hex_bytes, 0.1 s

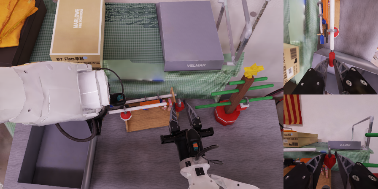R 110 840 370, -17 0 98, 98 0 17, 33. L -127 813 341, -3 98 21, 16 21 -96, 16. Camera 876, 0 90 44, 100 0 0

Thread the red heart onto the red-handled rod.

8077DC808800800800FFF800800800800800800FFF
